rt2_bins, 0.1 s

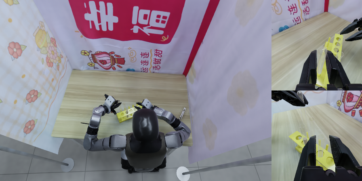R 266 38 167, 48 84 -28, 87 -50 -2, 23. L 278 147 199, 58 -69 -42, -76 -65 2, 13. Camera -178 47 1137, 50 -1 -87, -3 -100 -1

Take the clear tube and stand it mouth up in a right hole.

0 137 120 136 151 135 123 183 128 128 138 128 128 128 239
